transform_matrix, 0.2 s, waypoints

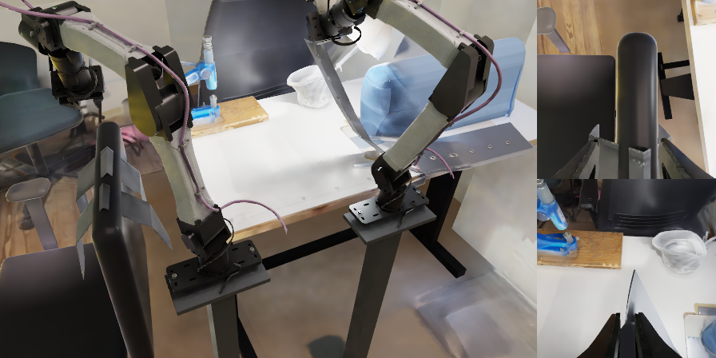R 310 -162 363, 78 2 -62, 4 -100 1, 9. L 363 388 277, 42 -7 -90, -15 -99 1, 37. Camera -612 381 802, 69 -32 -65, -41 -91 0
right matrix: 0.619 0.043 0.784 0.310 0.038 -0.999 0.025 -0.162 0.784 0.015 -0.620 0.363; gripper: 0.009
left matrix: 0.894 -0.147 0.424 0.363 -0.127 -0.989 -0.075 0.388 0.430 0.013 -0.903 0.277; gripper: 0.037

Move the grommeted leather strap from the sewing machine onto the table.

right matrix: 0.565 -0.043 0.824 0.324 -0.015 -0.999 -0.042 -0.142 0.825 0.011 -0.565 0.341; gripper: 0.000
left gripper: 0.038
